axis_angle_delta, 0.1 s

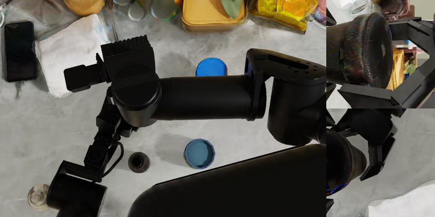R 373 62 86, 0 1 -100, 100 0 0, 100. L 376 60 22, 75 -61 -26, -63 -77 0, 83. Camera 161 42 899, 17 -4 -98, -24 -97 0

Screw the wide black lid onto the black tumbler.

right rotation: 0.67 -0.33 0.66 0.1; gripper: 10.5
left rotation: -0.79 0.51 0.35 0.1; gripper: 4.3
